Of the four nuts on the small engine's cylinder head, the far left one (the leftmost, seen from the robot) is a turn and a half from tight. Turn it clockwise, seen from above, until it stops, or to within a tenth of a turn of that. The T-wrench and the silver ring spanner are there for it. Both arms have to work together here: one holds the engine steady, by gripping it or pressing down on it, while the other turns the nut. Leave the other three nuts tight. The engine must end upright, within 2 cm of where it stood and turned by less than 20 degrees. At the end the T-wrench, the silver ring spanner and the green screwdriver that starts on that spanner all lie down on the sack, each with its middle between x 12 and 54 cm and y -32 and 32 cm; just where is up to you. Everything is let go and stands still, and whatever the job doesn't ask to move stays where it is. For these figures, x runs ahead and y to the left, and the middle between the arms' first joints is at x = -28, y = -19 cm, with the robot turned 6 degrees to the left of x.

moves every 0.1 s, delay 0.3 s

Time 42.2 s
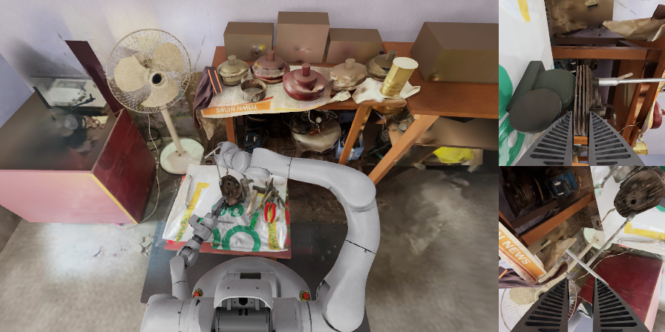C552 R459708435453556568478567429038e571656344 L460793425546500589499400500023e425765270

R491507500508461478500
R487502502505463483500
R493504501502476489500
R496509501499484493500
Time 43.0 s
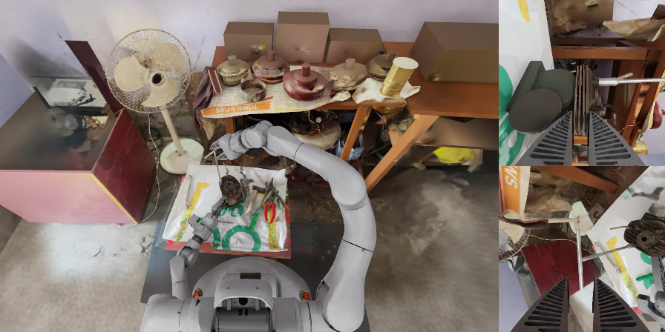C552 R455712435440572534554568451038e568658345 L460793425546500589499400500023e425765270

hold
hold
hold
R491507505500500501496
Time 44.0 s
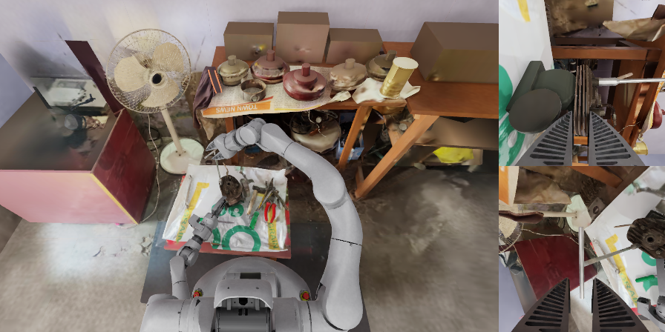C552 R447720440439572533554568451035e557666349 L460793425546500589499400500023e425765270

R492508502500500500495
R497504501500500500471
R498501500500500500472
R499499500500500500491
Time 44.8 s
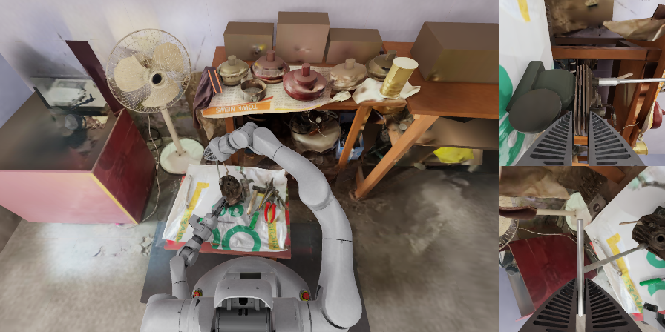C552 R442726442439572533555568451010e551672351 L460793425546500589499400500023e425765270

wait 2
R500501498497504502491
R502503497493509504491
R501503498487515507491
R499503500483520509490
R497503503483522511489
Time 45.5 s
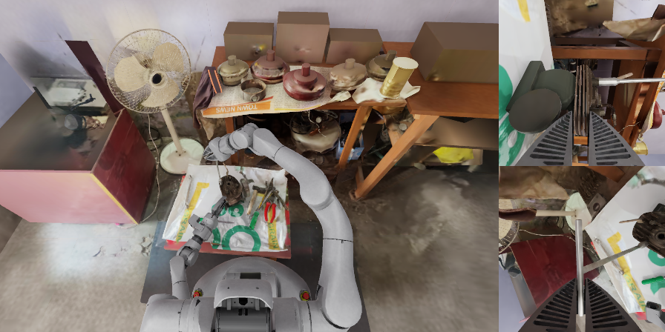C552 R442725442439572534549568445011e551672351 L460793425546500589499400500023e425765270

R495503504484523511488
R494504506484523512487
R493504508485522512486
R495504509486522513485
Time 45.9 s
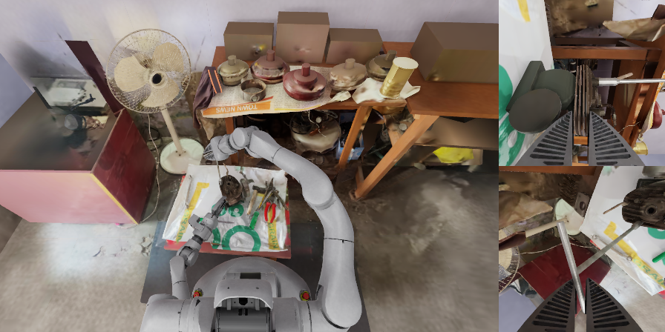C552 R442725445439570537517558420015e551672351 L460793425546500589499400500023e425765270

R496504508487523513484
R498505506486523513483
R497505503486523513482
R498505501486522514481
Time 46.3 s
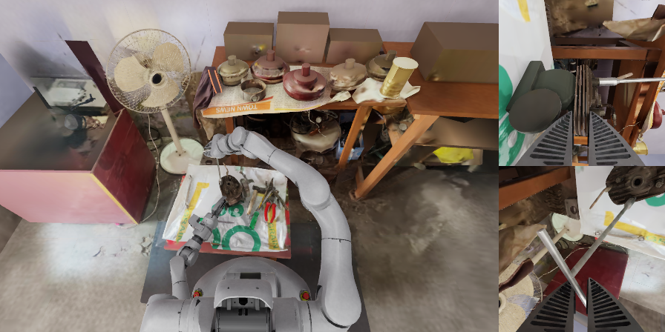C552 R442724452441566547477542412019e547675351 L460793425546500589499400500023e425765270

R497505499486521515480
R497506499485520516479
R496506498485520516490
R497507498486520516490
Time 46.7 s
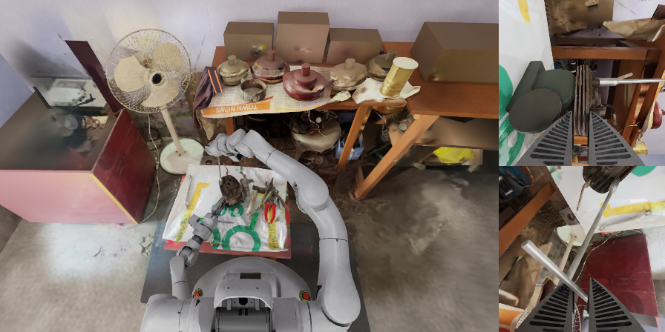C552 R444724456447563556441520422022e544680351 L460793425546500589499400500023e425765270

R498507498486520516490
R501508500485521515490
R503508501485522514490
R505508502486522513483
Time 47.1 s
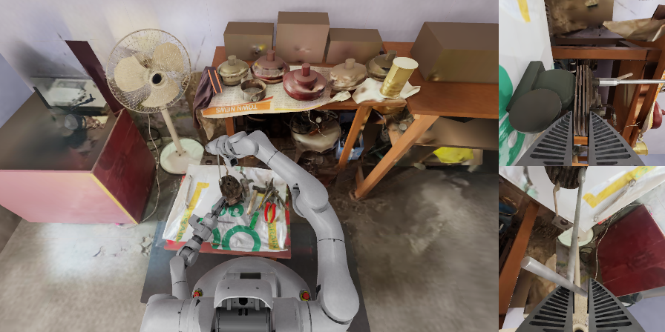C552 R445723457450562561418489443021e541687351 L460793425546500589499400500023e425765270

R507508503487522513484
R506508502487523514485
R506508500488523515486
R505507499488522515490
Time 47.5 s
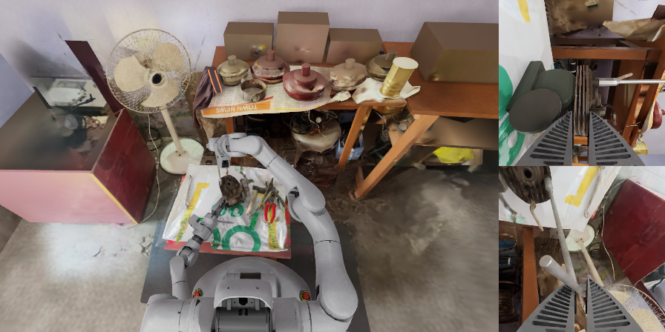C552 R447724459457565563410463477015e538694350 L460793425546500589499400500023e425765270

R505507498488522515490e488518493
R504507498488523515490
R503508497488522516490
R503507495488521517490
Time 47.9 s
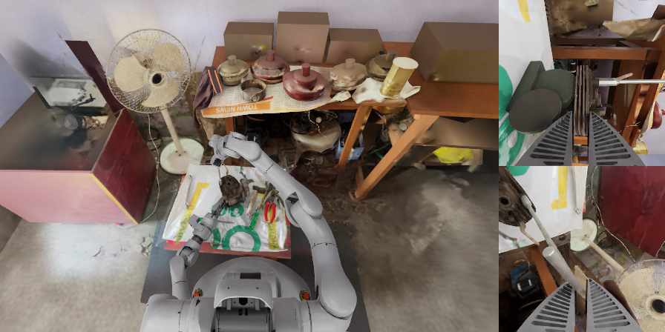C552 R451724460465567566419443514015e535701348 L460793425546500589499400500023e425765270

R503507494487521517490
R503507494487522516490e492500497
R504507493487522516490e493497498
R506506492487522516490
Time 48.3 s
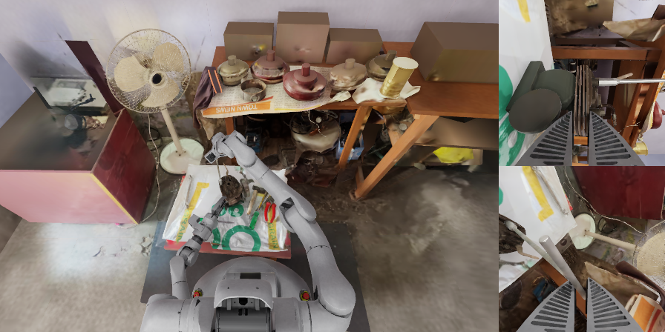C552 R454725460470569566445431547017e529705346 L460793425546500589499400500023e425765270

R505507491487522516490
R502507491490517512481
R500507491493511508480e499493501
R498507492495505504480e504494503
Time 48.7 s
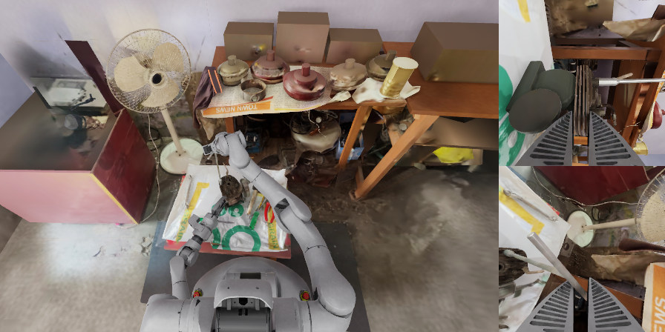C552 R457725459474572564481431570021e526704345 L460793425546500589499400500023e425765270

R498506493496501501479
R497507493
R496507493
R496507493
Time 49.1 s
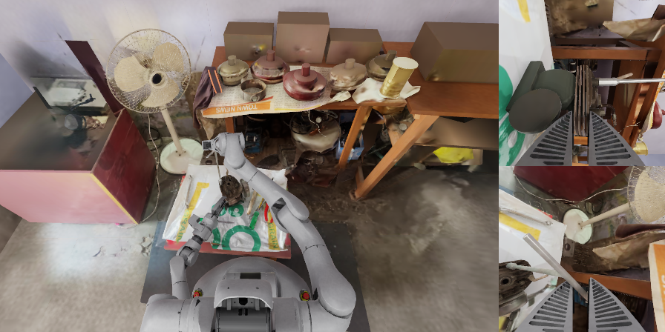C552 R458725458476573564493433574022e524702344 L460793425546500589499400500023e425765270

R496507493
R496507493
R496507493
R496507493
R496507493
R497507493
R497507493
R496507493
R498505494501491493490
R499504495505483486490
R503503497507481483490
R504502499507481483481e528491511
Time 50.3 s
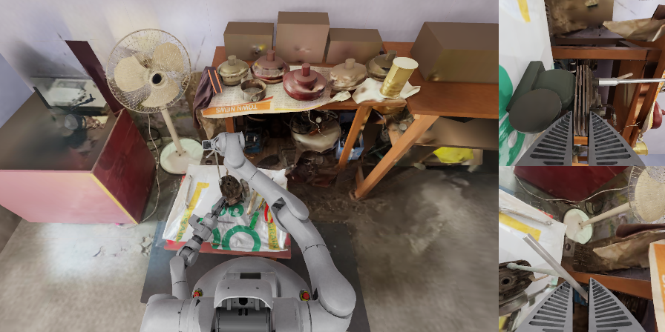C552 R457725458475573564488433573022e526701345 L460793425546500589499400500023e425765270

R504503499503489490484e520490508
R506502500500497496486
R503502500500500498528
R502503499500500499529
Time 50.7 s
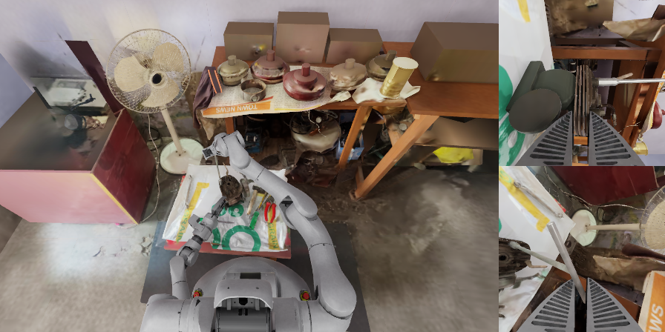C552 R458725457475572564458432560015e533701348 L460793425546500589499400500023e425765270

R501502500500500500524
R501502501500500500506
hold
hold
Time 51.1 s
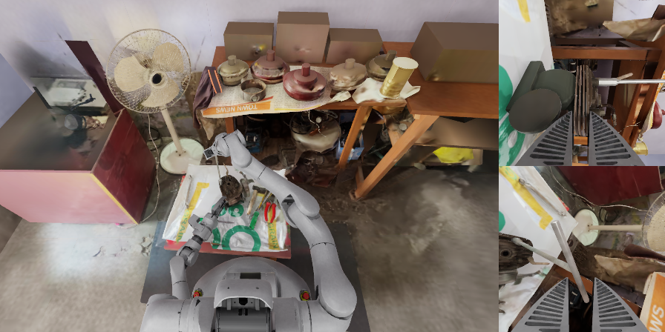C552 R458725457475573564458432560038e534700348 L460793425546500589499400500023e425765270

hold
R504488490503499500500
R508477479505499501500
R517467468509494500505
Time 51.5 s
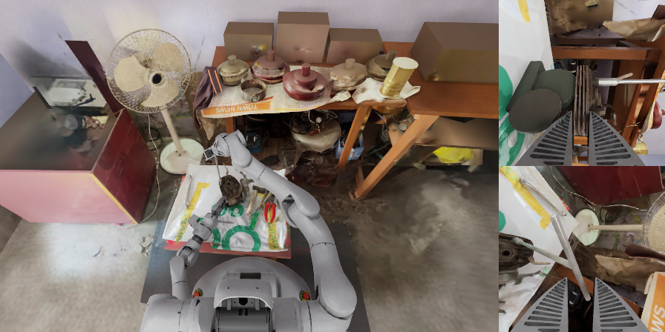C552 R458725457475573564458433560038e537701349 L460793425546500589499400500023e425765270

R522462460513490498505e571494505
R529470460517481491506
R530476465521474486506
R527498473520470482507
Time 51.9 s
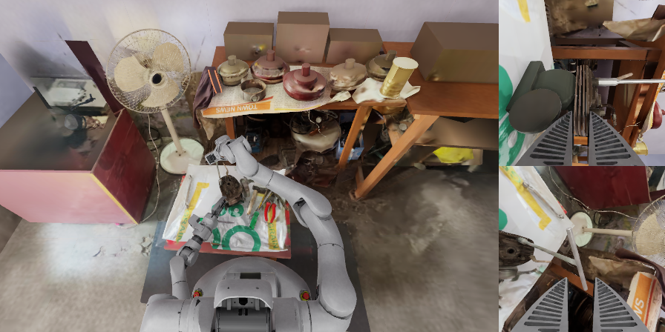C552 R462715443469566569452427548039e553702349 L460793425546500589499400500023e425765270

R523514481519470480507e568492475
R520522489519470479508e555490475
R519522494520471479506
R515530498520471479507
